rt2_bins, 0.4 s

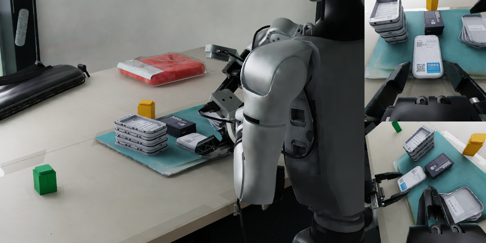R 333 -55 73, 14 72 -68, 86 -43 -28, 0. L 258 23 22, 82 3 -57, 3 -100 0, 68. Camera -626 849 550, 71 -60 -37, -65 -76 0

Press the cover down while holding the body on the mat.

0 128 128 128 128 128 128 255 127 128 123 129 118 128 44
